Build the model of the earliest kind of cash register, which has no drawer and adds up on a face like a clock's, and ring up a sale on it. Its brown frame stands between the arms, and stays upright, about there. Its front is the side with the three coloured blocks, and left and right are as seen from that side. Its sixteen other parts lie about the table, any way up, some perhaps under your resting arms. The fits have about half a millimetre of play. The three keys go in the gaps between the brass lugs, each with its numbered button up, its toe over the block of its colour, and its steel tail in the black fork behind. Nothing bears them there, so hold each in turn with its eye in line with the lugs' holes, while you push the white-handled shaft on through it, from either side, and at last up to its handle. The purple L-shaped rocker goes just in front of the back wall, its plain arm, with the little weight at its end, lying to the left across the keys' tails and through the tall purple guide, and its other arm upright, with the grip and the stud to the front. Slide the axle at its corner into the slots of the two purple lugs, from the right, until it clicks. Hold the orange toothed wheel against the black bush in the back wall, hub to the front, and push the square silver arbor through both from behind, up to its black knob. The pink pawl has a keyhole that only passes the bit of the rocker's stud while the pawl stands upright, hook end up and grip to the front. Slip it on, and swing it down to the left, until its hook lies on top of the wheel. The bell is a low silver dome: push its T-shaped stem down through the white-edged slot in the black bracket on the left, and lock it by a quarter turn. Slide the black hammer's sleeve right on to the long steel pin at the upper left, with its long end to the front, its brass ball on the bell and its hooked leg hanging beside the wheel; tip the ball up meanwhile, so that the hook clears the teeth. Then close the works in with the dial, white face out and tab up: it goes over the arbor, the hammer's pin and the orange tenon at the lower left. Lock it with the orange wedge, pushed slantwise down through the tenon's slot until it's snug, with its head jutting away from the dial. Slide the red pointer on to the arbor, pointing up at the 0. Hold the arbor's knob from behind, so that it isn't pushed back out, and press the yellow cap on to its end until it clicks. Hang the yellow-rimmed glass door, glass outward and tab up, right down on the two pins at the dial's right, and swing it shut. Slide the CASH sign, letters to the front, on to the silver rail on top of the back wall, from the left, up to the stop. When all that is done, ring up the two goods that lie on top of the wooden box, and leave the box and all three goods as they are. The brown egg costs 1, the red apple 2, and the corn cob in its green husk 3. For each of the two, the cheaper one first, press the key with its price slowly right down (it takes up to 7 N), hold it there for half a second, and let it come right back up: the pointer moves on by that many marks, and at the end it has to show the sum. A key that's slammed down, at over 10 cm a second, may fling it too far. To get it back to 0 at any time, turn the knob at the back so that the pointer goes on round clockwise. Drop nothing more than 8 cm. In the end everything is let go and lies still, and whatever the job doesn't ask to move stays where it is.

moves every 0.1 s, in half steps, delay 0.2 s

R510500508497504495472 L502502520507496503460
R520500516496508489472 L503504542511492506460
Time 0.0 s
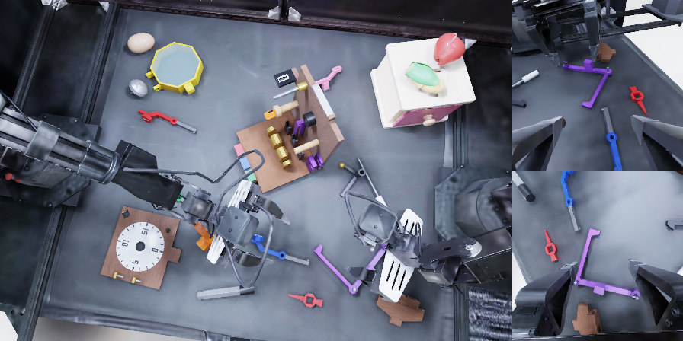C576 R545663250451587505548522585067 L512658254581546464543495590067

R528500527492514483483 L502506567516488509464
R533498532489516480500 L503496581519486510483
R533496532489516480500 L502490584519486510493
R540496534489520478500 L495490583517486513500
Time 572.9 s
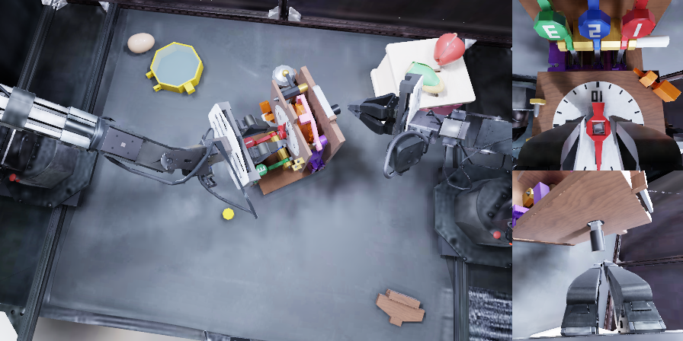C576 R542645317418542539485418556000 L512648306578550536540504408022

R508510510497504505500
R508510507
R507510503
R506510501
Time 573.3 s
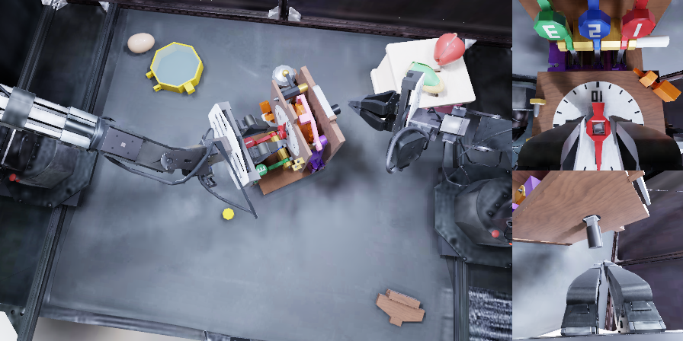C576 R543645319417539540489418556000 L512648306578550536540504408022

R507508503
R506510501
R504506501
R502504500
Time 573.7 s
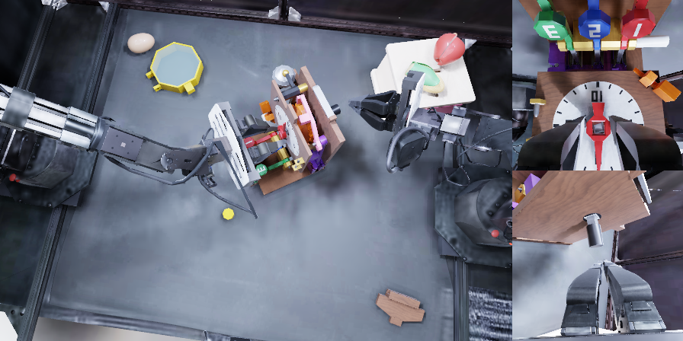C576 R543645319417539540489418557000 L512648306578550536540504408022

hold
hold
hold
hold
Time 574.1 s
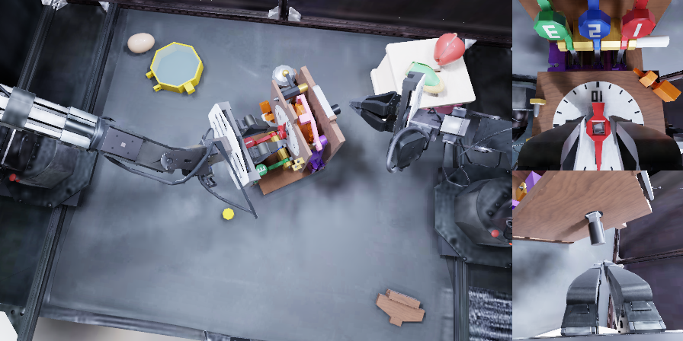C576 R543646319417539540489419557000 L512648306578550536540504408022

hold
R491502498
R484502493
R477500489
R476498485
R481494490
R483490496
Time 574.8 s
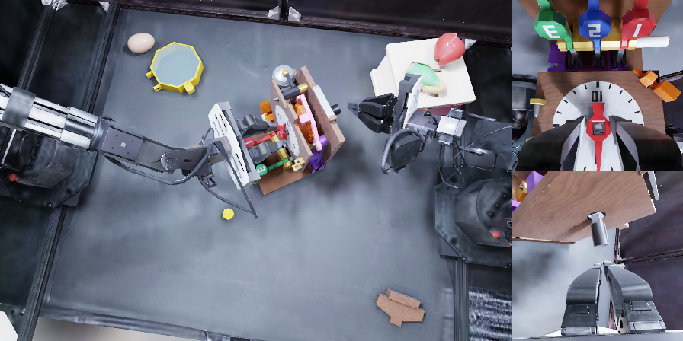C576 R542647318418540541490419558000 L512648306578550536540504408022

R483490498
R483492496
R483490496
R483488496
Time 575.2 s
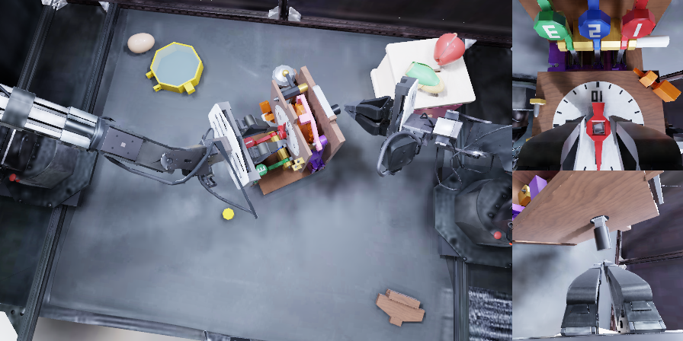C576 R541648318418540541490419558000 L512648306578550536540504408022

R483488496
R482488494
R480488494
R481488496
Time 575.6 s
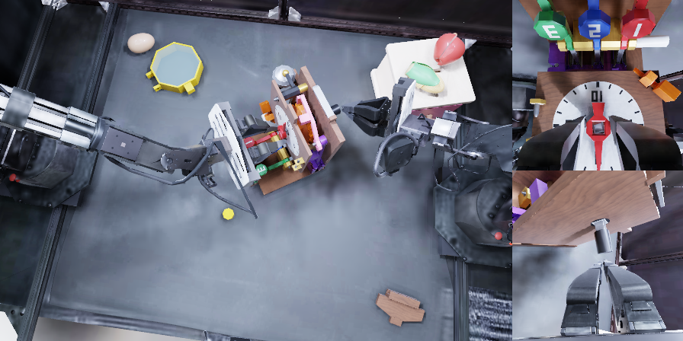C576 R540648317418540541490419558000 L512648306578550536540504408022

R483488496
R485486495
R485486497
R487488497
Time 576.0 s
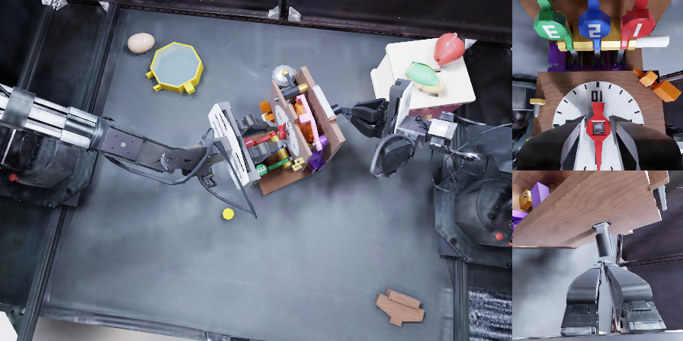C576 R539648317418541541489419558000 L512648306578550536540504408022

R487488497
R489488498
R491490498
R491490498
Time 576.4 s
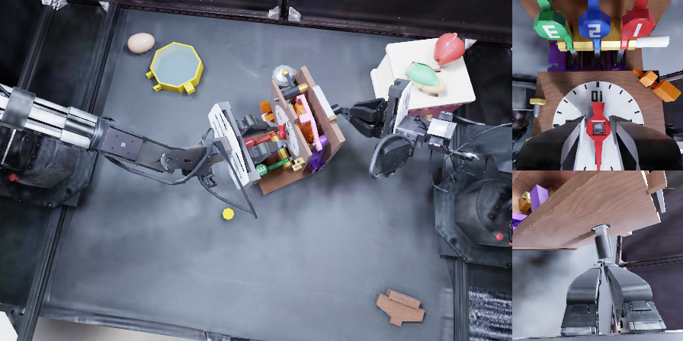C576 R539648317418540541489419558000 L512648306578550536540504408022

R493494495
R495494497
R495494495
R495494497
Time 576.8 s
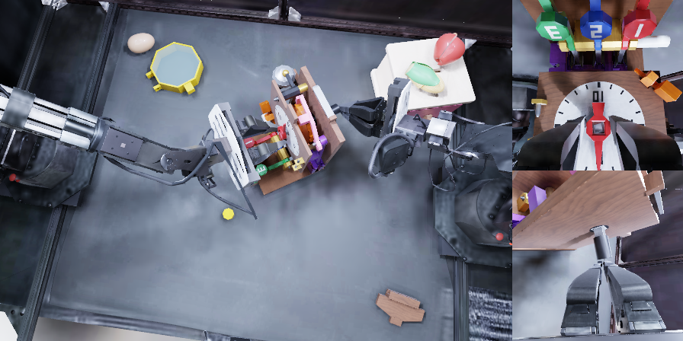C576 R538647317418540541490419558000 L512648305578550536540504408022

R497496497
R497496497
R497496495
hold
R497498497
R499502496
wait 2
R497502497
R493500495
R490500494
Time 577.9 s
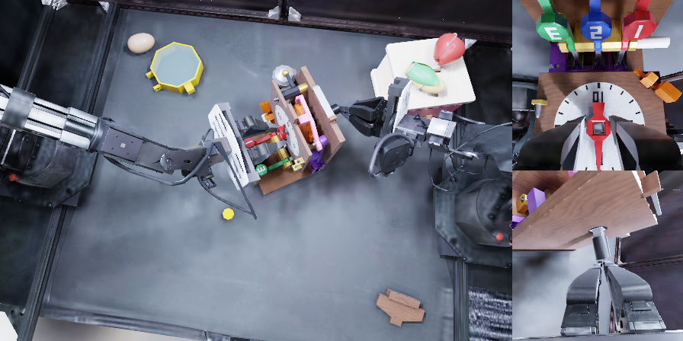C576 R538647317418540541490419558000 L512649305578550536540504408022

R490502494
R488502492
R488500492
R486500491
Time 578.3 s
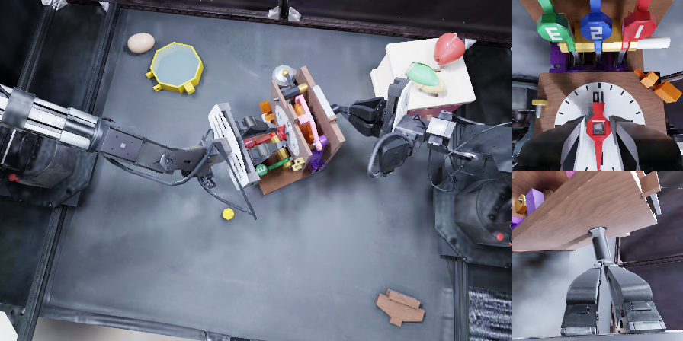C576 R538647317418540542491419558000 L512649305578550536540504408022

R483500489
R483500489 L501500504
R483498489500494500500
R485500489500494500500
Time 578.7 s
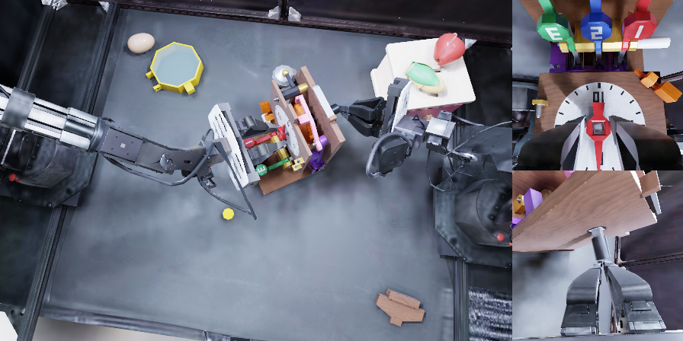C576 R538647317419540543492419558000 L512649305578550536539504408022

R485498487500492500500
R485498487502492500500 L499500504
R487500488502492500500
R487498488502494500500 L501498504
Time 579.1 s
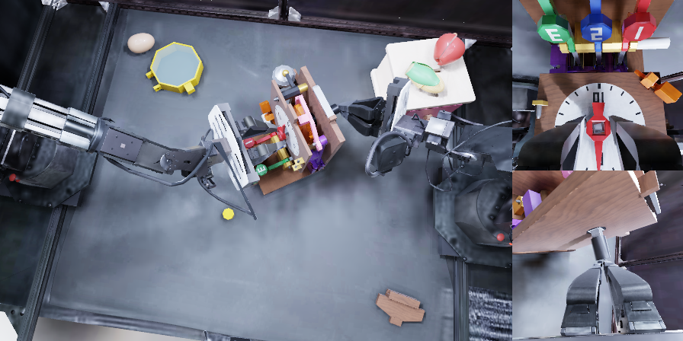C576 R538647317419540543492420559000 L512649305578551536539504408022

R485498489502494500500 L501498504
R487500488502494500500 L501498504
R487500488502494500500 L501498506
R487500488504492499500 L501498506
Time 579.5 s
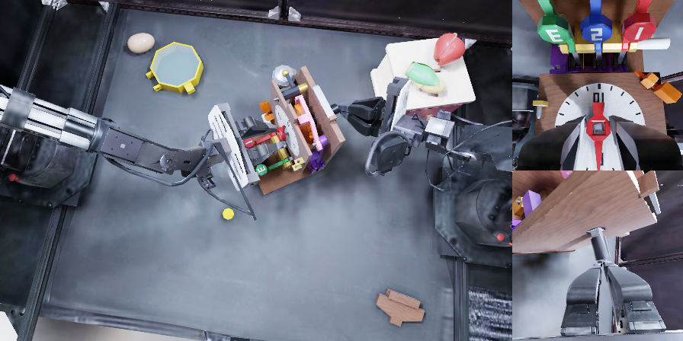C576 R538647317419540543492420559000 L512649305578551536539504408022

R487500486502492500500
R485498487502492500500 L503498503
R487498488502494500500 L501498504
R487500488502494500500
R487502488502494500500 L501498504498500498490
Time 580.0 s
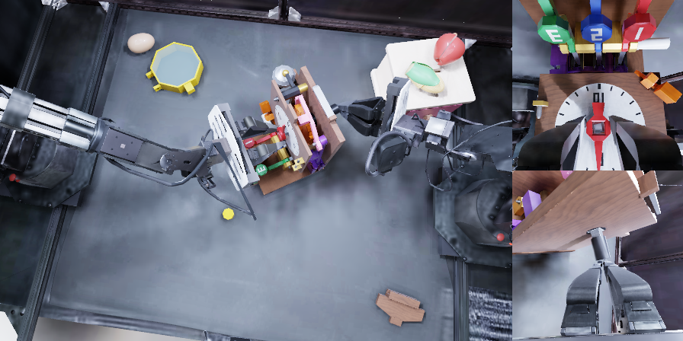C576 R537647317419540543492420559000 L512649305578551536539504408022

R487500488502494500500 L501498506493500497490
R487498488502492500500 L503498503491500496490
R487500488502492500500 L501498504489500494490
R487500488504492499500 L501498504489500494490
R487500486504494499500 L500498502490500494490
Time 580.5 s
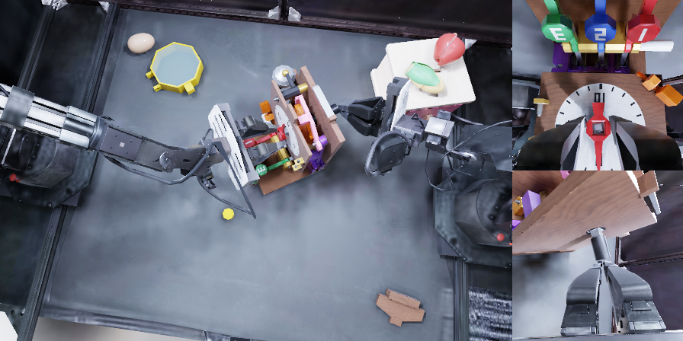C576 R537647317419540543492420559000 L512649305579551534540500408022

R487500486502494500500 L501496504490500494490
R487498488500494500500 L501498504491500496490
R487498488502494500500 L498498502493500497490
R487500486502492500500
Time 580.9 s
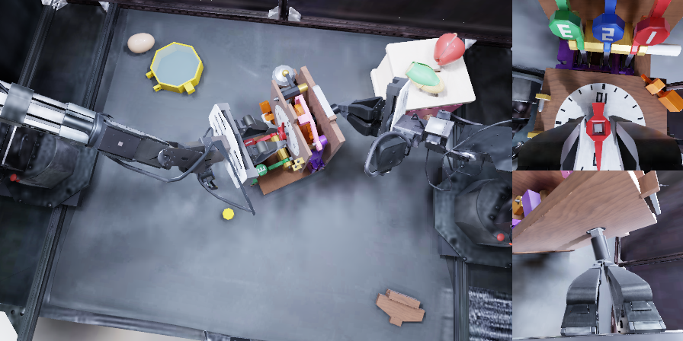C576 R537647317419540543492420559000 L512649305581550531539492408022

R489502486502492500500 L499498504
R489500488502494500500 L498496502
R490500490
R500506500
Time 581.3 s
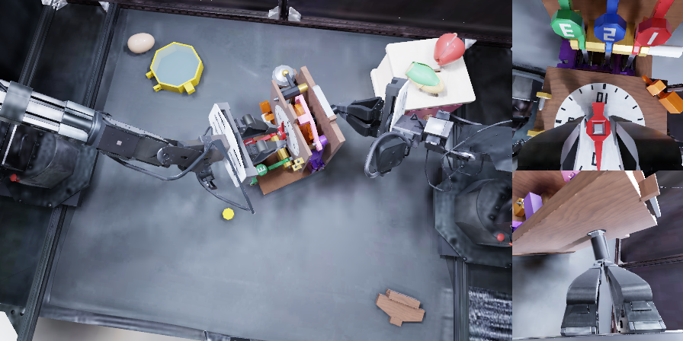C576 R536647316418539542491419559000 L512649305581550530539491408022

R500506500
R502506498
R500506500
R500504500
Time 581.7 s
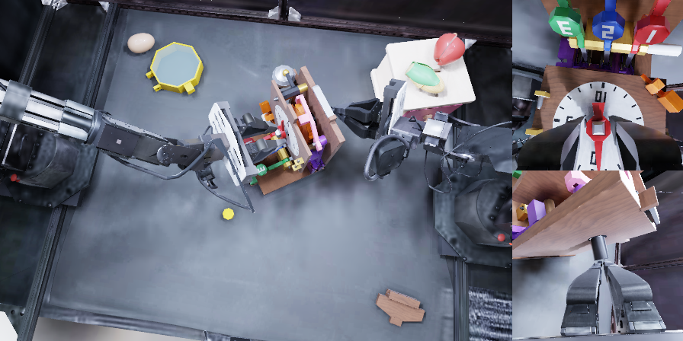C576 R536646316417539541491419558000 L512649305581550530539490409022

R500504500
R500504500
R500504500
R502506500
R502506500
R500504500
R500504500 L502500500
R502504500 L505500503
R500504500 L507500503
R500504500 L509500504
R500506498 L509500504504500501490
R502506500 L508500507509500504490
R500506500 L507500505513500505490
R500504500 L507500505516498507490
R502504500 L507502505516498507490
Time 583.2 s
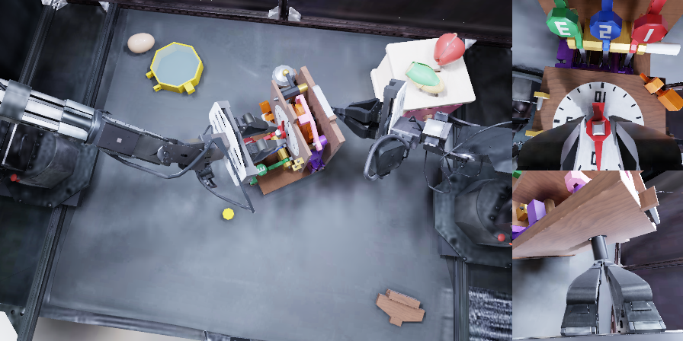C576 R536646316417539541491419558000 L512649305581551530539493408022

R502504500 L508502507515498505490
R500506500 L507500505515498505490
L508500507516498507490
R502504500 L507500505516498507490
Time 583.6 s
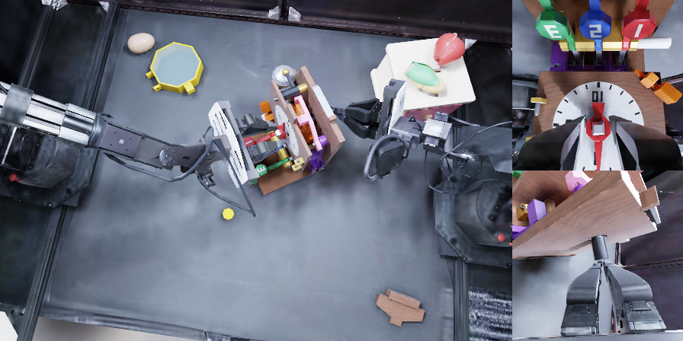C576 R536646316418539541491419558000 L512648306579551535539503408022

R500504500 L509498504515498505490
R500504500 L509500504511498502490
R500504500 L509500504506498501490
R502504500 L509500502
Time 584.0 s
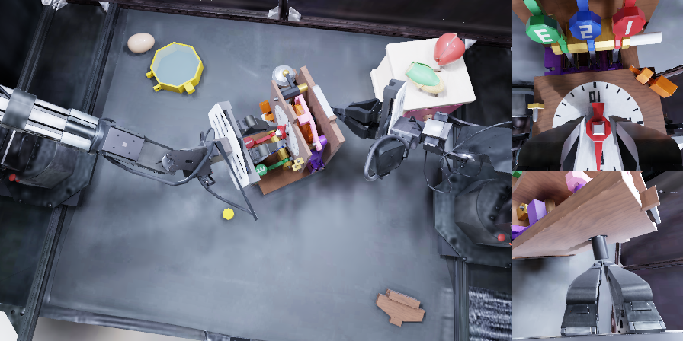C576 R536646316418539541491419558000 L512648306577551539539512408022

R500504500 L509500502
R502504500 L509500504
L507500503
R500504498 L504500501
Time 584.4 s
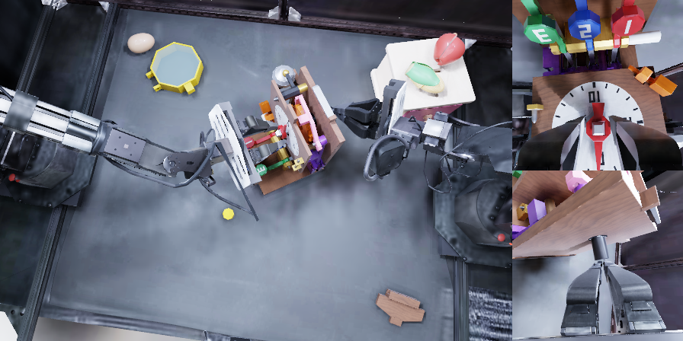C576 R536646316418539541491419558000 L512648306576551540539513409022

R500504500
R500504500
R500504500
R500504500
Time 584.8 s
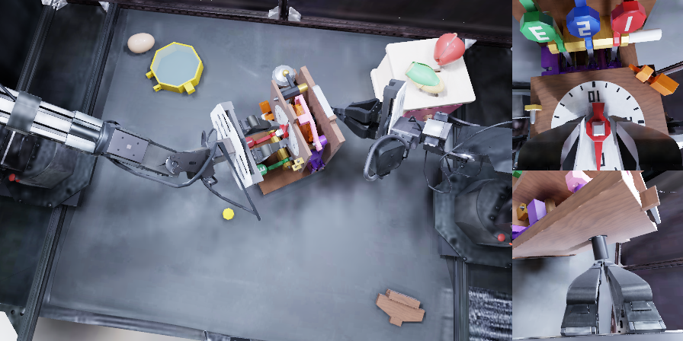C576 R536646316418539541491419558000 L513648306576550541539514409022

R500504500
hold
R500504500
R500504500
R502504500
hold
L500500500498500498490
R500504500 L500500502495500497490
L500502500493500497490
R500504500 L499502496493502497490
L498502500496502499519
R500504500 L498500498498502498519
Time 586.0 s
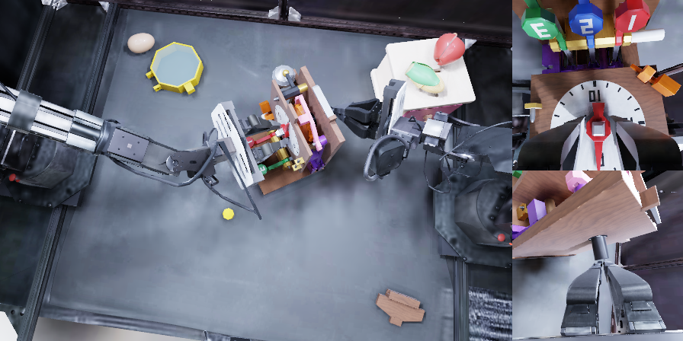C576 R536646316418539541491419558000 L513648306577550540540511409022

R500504500 L497502497498502500514
R500504500 L500502490
L502500489
R502504500 L500500490
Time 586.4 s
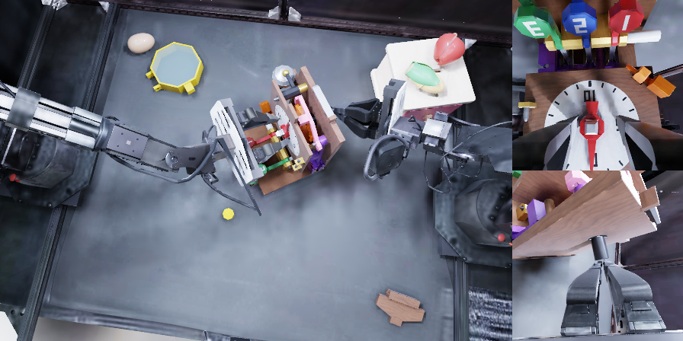C576 R536646316418539541491419558000 L513648308577550540541510409037

R500504500 L502500489
R500504500 L502500489
R500504500 L501502487
L501500487
L502500489
L500502490
R500504500 L501502487
R502504500 L502500489
L501502487
R500504500 L500502490
R500504500 L502500489
L502500489
R500504500 L500502490
R500504500 L501502487
L493496485
L486490481
R500504500 L479486478
R500504500 L472488475
R500504498 L468494474
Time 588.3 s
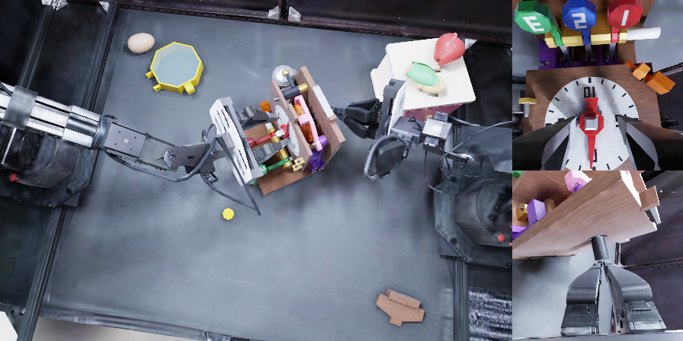C576 R536646316418539541491419558000 L512647308577550540541510409040

R500504500 L466496475
R500504500 L466498475
L466496475
L464514465488494513500
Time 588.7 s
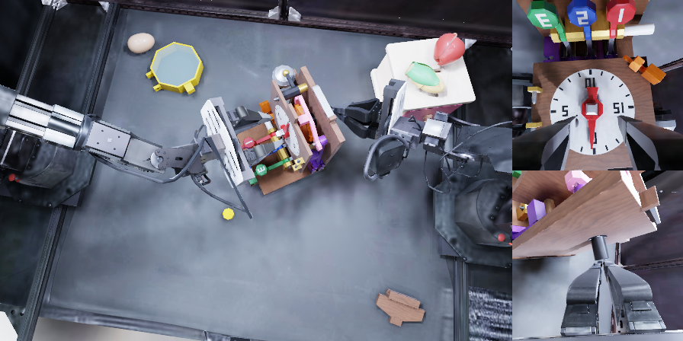C576 R536646316418539541491419558000 L509643306578549540541509409040

L464532455478484521500
R502504500 L465540444471478525500
L471538441467478526500
R500504500 L471544443467476528509
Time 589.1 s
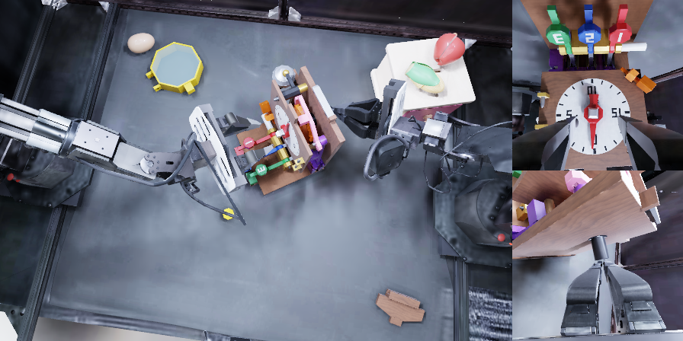C576 R536646316418539541491419558000 L504645303571557541546507411040

R500504500 L469546443467476528509
R500504500 L469546441468476530505
L469546443469476529500
R500504500 L469544441469476527500
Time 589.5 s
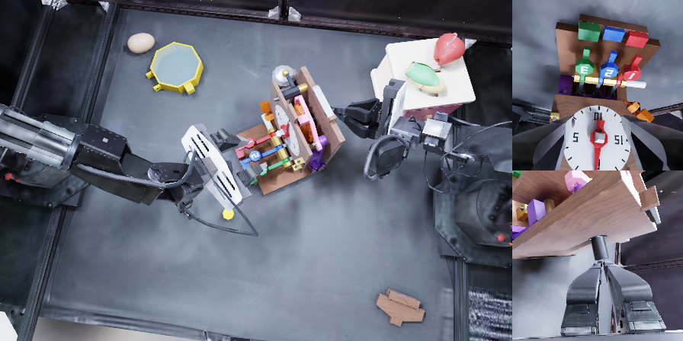C576 R536646316418539541491419558000 L499650295555574539559500419048

R500504500 L469544441469478527500
R500504500 L468542439467478528500
R500504500 L469542441469478527500
R500504500 L469540441469478527500
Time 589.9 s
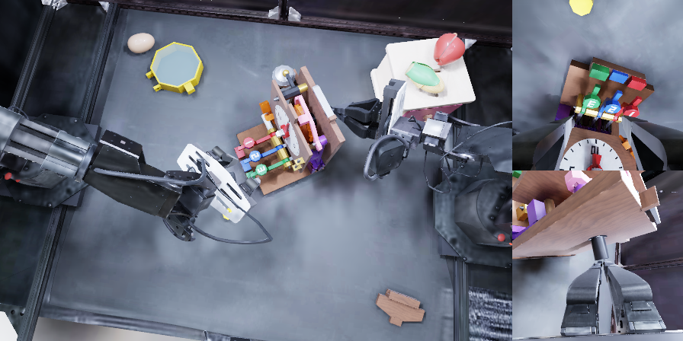C576 R536646316418539541491419558000 L494657288536588532571497430048

R500504500 L469540441469476527500
R500504500 L470536447471476527500
L476532454474480524500
R500504500 L479526461480484519500
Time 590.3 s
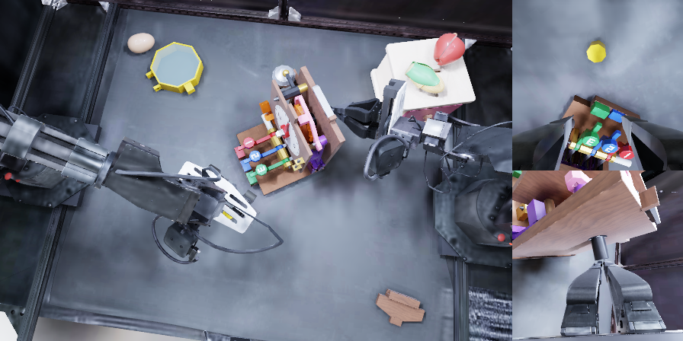C576 R536646316418539541491419558000 L489663280518596520581497441048

R500504498 L484520473486490513500
R502506498 L488516474488492509500
L487516476488492509500
R500504500 L486516474488492511500
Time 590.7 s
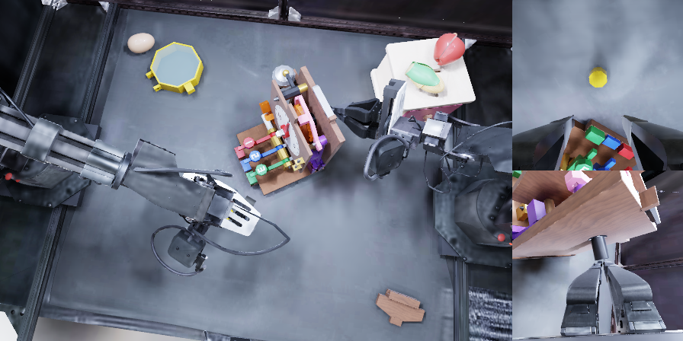C576 R536646316418539541491419558000 L487666275507599511586500449048

R500504500 L489514476490492510500
R500504500 L486516474490492510500
L487516476490492508500
R500504500 L488514480491494506500
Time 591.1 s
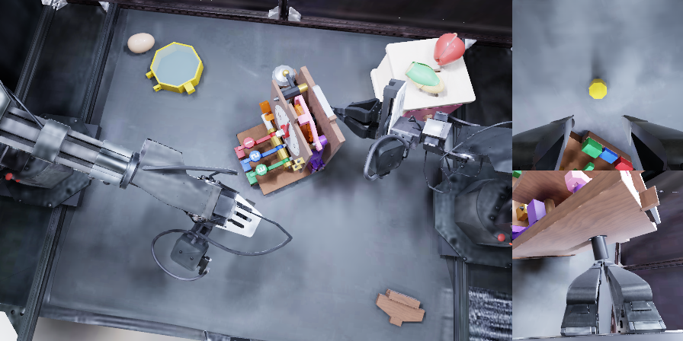C576 R536646316418539541491419558000 L485668273501600506588502453048

R500504498 L495508485493496504500
R500504500 L493506487
R502504500 L496506489
L496502489
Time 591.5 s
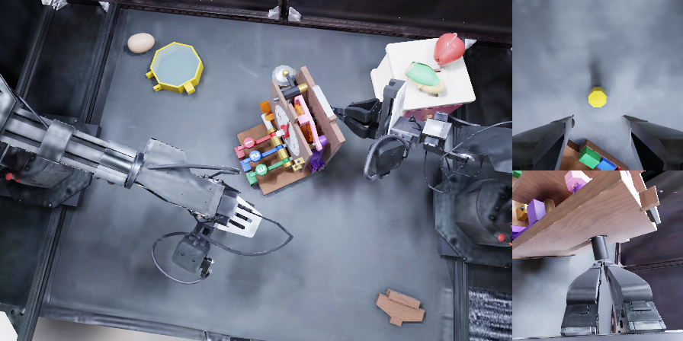C576 R536646316418539541491419558000 L484669272498600503589503455048

R502504500 L494504489
R500504500 L496504491
R502506500 L496504493
R500504500 L496504493
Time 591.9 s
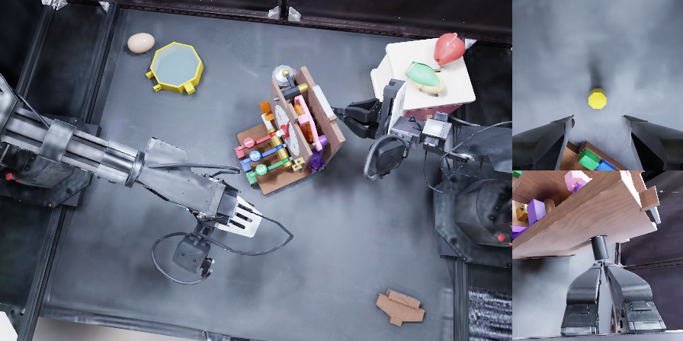C576 R536646316418539541491419558000 L484669271498600502590503456048

R502504500 L497502495
R500504500 L497502497
R500504500 L496502499
R500504500
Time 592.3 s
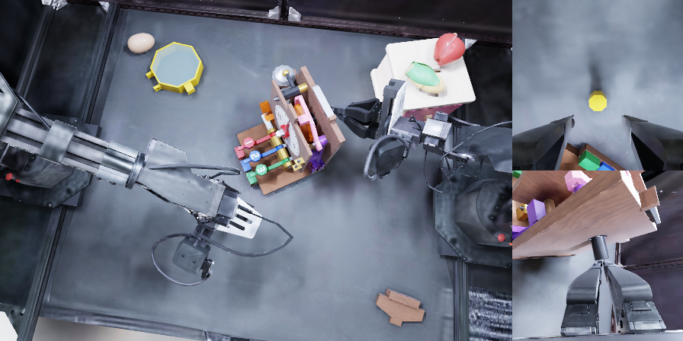C576 R536646316418539541491419558000 L484669270497600501590503456048

R502504500
R500504500 L498510500
R500504500 L498518500
L496530501
R502506500 L496536499
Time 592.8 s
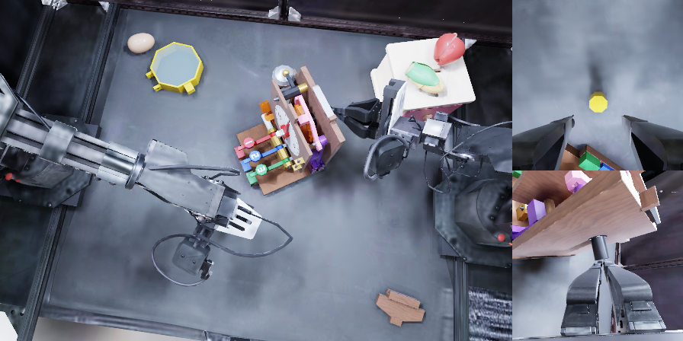C576 R536646316418539541491419558000 L484670270498600501590503456048

R500504500 L496532501
L496528501
R502506500 L496524499
R502506500 L498524500
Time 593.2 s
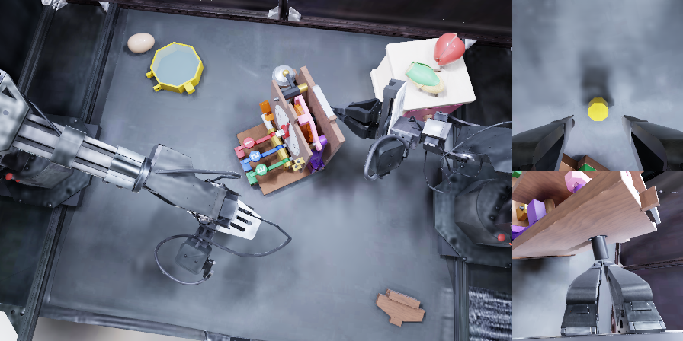C576 R536646316418539541491419558000 L484675270498600501590503456048

R500504498 L498516500
R502504500 L496516501
R500504500 L496516501
L496518501
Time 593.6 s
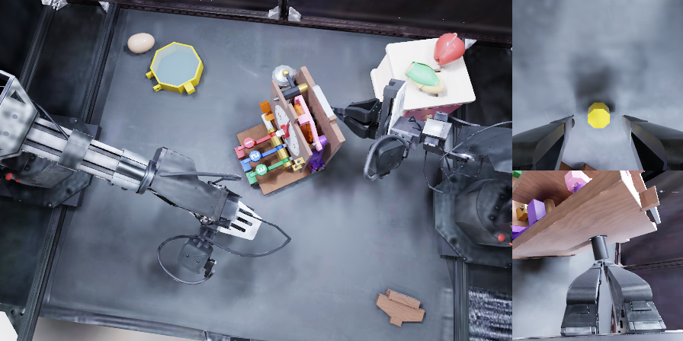C576 R536646316418539541491419558000 L484678270498600501590502456048

R500504498 L496514501
R500504500 L496508501
R502506500 L497506503
R502506500 L496504501
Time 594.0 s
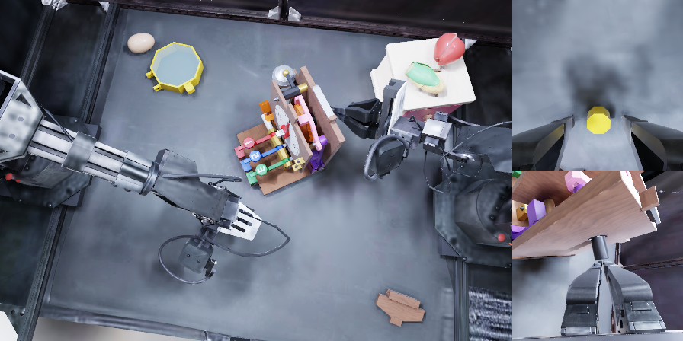C576 R536646316418539541491419558000 L484680270498600501590502456048

R500504500 L496504501
R500504498
R500504500
R500504500 L500500500502500500461
R500504500 L500500500502500500461
L500500500500500500475
R502504500 L500500502500498500489
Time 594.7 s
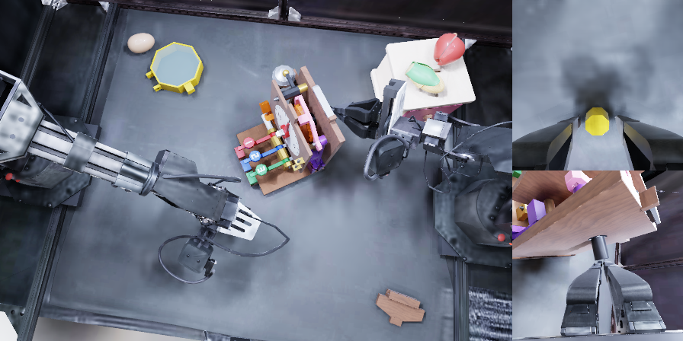C576 R536646316418539541491419558000 L484681270498600501590503456029

R500504500 L498500500500500500489
R500504500 L500500502500500500489
R502506500
hold
R500504500
R500504500
hold
R500504500
R500504500
hold
R502506500
R500504500
R500504498
R500504500
R500504500
R500504500 L500488500
R500504500 L498476500
R502506500 L502458498497498495490
L505444495496498489490
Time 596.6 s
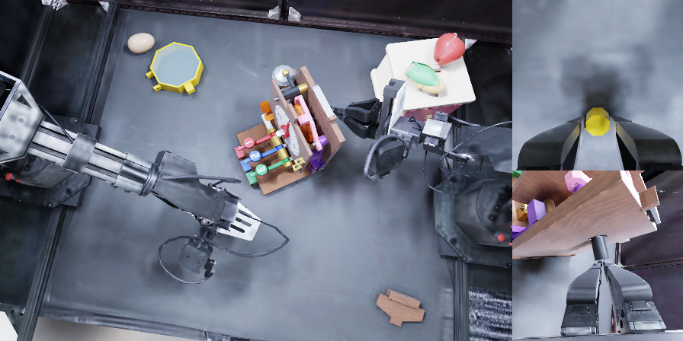C576 R536646316418539541491419558000 L483681270497600502590504456022

L504452489491496475490
L503464485485494467490
R500504500 L504476483481494461490
L506480480481492459490
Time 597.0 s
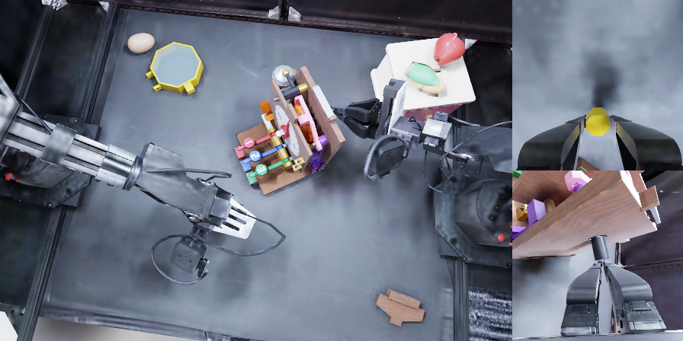C576 R536646316418539541491419558000 L482675270504600498590496457022

R500504500 L514484481482490457490
R502506500 L521486485482488457490
R500504500 L533484491485488458490
R500504498 L540482493485486458490
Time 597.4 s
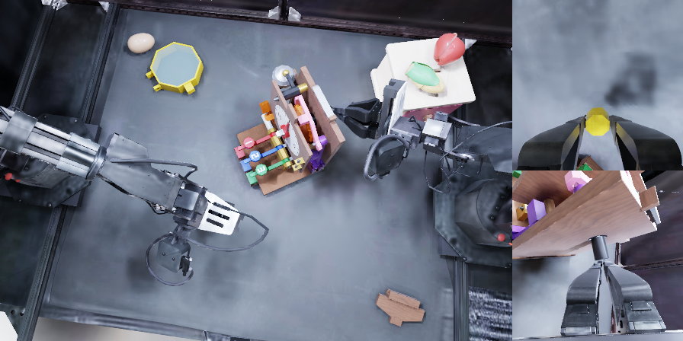C576 R536646316418539541491419558000 L483674267527596489588471463022

R502506500 L548478494485486460490
R502504500 L550476493483488461490
L541478493485492468490
R500504500 L533484493488494474490
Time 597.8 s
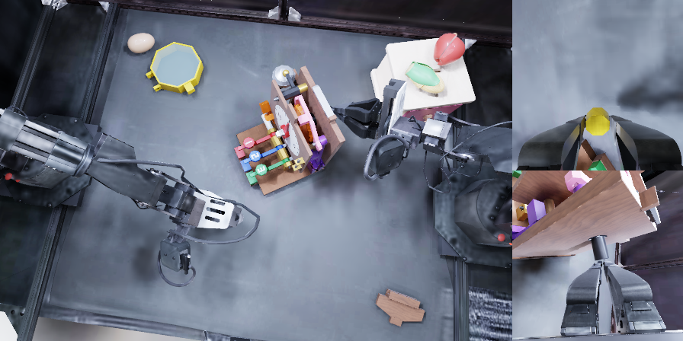C576 R536646316418539541491419558000 L490672267549586485582448475022

R500504500 L534482495486494474490
R500504500 L537478490484496473490
R502506500 L529484494489494478490
R500504500 L527480492483490477490
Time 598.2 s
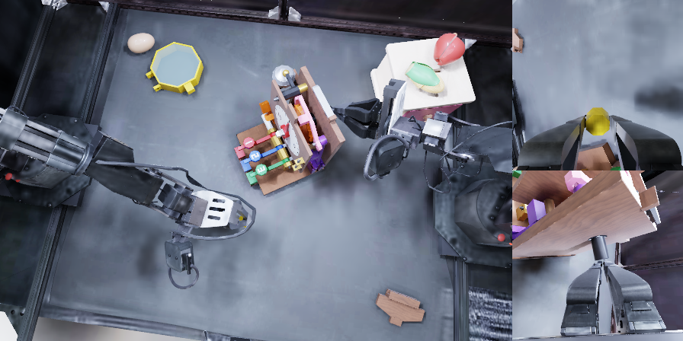C576 R536646316418539541491419558000 L496669265563575479573434481022

R500504500 L526478488474490475490
R500504500 L526468476469496470490
R500504500 L520464471469502470490
R500504500 L514460472467504470490
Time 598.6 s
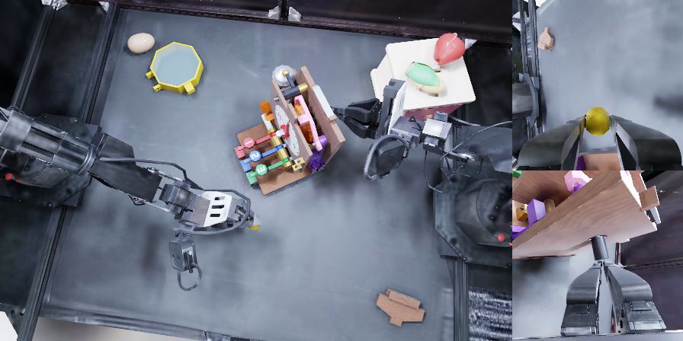C576 R536646316418539541491419558000 L500665263574562474562422492022

R500504500 L509458474465504473490
R500504500 L502456471463506473490
L496456470464508475490
R500504500 L490456472462510477490
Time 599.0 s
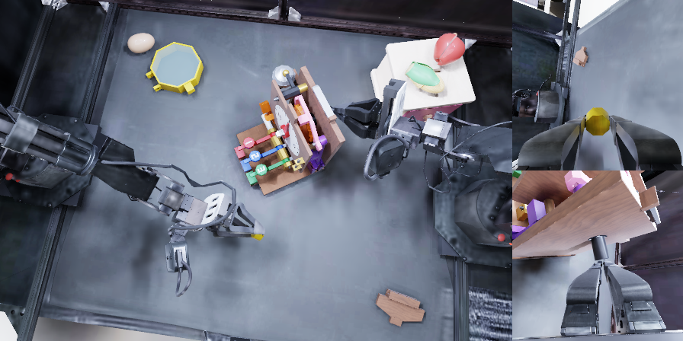C576 R536646316418539541491419558000 L502658257583542462548413508022

L484456473461512480490
R500504500 L478454472461514482490
R500504500 L472454473462516484490
R500504500 L466456475460518486490
